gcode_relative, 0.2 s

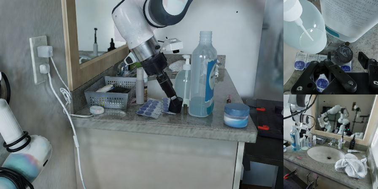R 430 304 43, -47 -19 -86, -38 93 0, 64. Camera 248 1118 315, 33 -90 -29, -94 -35 0

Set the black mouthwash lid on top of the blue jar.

G91 G1 X0.2 Y-0.1 Z0.5 A0.0 B0.0 C0.0 S64.6
